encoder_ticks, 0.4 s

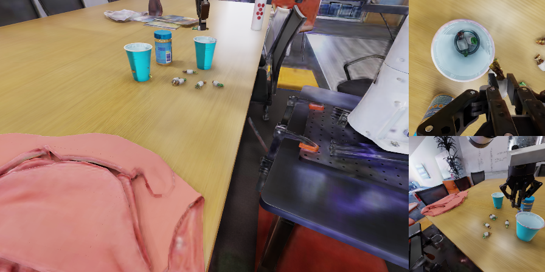R joints -17 31 -8 -102 1 131 -63, 589 -273 179, -5 -3 -100, -60 80 0, 18. Camera 189 584 378, 31 -74 -60, -90 -43 5
1854,2396,1959,886,2061,3537,1337,18

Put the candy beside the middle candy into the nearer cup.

1828,2451,1954,955,2055,3520,1308,0
